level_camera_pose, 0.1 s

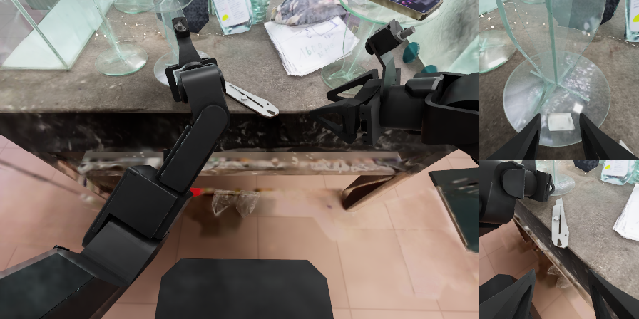R 147 262 260, -65 53 55, 65 0 76, 57. L -114 334 424, -30 51 81, 94 0 35, 43. Base. Camera 354, 1 86 50, 100 -1 0
R537566315435553555565500576057 L472584356470551581594500535043 B500500500

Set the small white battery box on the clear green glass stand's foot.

R537566315436553555565500576058 L471584355469552580593501536044
